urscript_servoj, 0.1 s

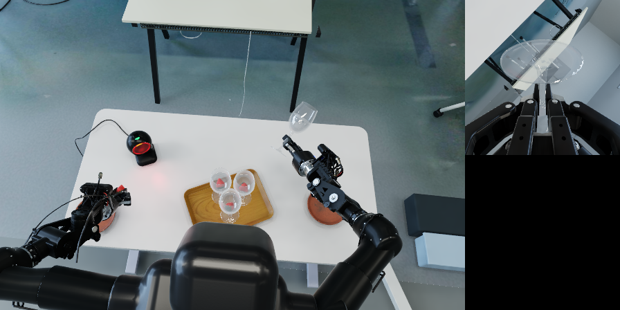R joints 68 -34 -7 68 -30 -10 5, 588 -185 224, 84 39 -37, 1 68 74, 10. L joints -18 76 -33 -112 81 -7 23, 356 380 152, 66 -3 -75, 0 -100 4, 29. Camera -41 -29 1293, 45 3 -89, 10 -100 2
servoj([1.1933, -0.5877, -0.1221, 1.1812, -0.5312, -0.1683, 0.0883]) # right
rq_move(226) # right
servoj([-0.3076, 1.3263, -0.5745, -1.9561, 1.4054, -0.1192, 0.4042]) # left
rq_move(169) # left

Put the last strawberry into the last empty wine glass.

servoj([1.2866, -0.5725, -0.2773, 1.1828, -0.8139, -0.2500, 0.0621]) # right
rq_move(254) # right
servoj([-0.3404, 1.3532, -0.5944, -1.9937, 1.4383, -0.1628, 0.3321]) # left
rq_move(201) # left
